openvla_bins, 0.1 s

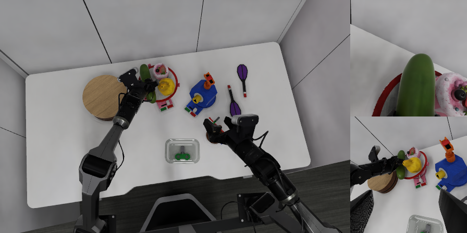R 133 16 929, -48 -55 68, 84 -8 54, 74. L -119 -137 1219, 16 -43 89, 88 -34 -33, 38. Camera 1257, 0 -27 -96

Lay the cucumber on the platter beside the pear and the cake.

128 128 128 128 128 128 193 128 128 129 128 128 127 72
